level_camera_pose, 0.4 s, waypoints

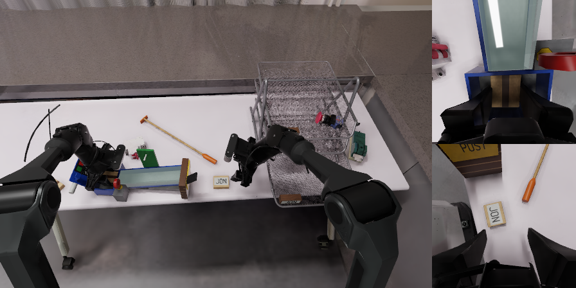R 72 703 399, -45 89 11, 20 -2 98, 67. L -341 747 389, 10 100 -1, -9 0 -100, 42. Camera 773, 1 82 58, 100 -1 0
R518676350455589511520498598067 L415687347510600499491500400042

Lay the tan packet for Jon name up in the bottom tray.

R511678346448585499499500600068 L415687347510599499491500400035
